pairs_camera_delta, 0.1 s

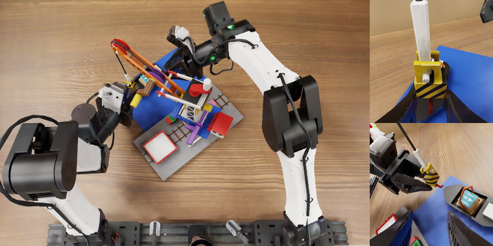R -46 -141 830, -88 32 35, 1 -72 69, 36. L -155 -90 879, 44 -73 51, 89 43 -16, 26. Camera 890, -1 -31 -95

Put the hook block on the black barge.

R: position x=+0 y=+0 z=+0 rotation rx=+0.0 ry=-0.1 rz=+0.0 grip=-1 | L: position x=-3 y=+0 z=+4 rotation rx=+0.3 ry=-0.4 rz=-0.4 grip=-26
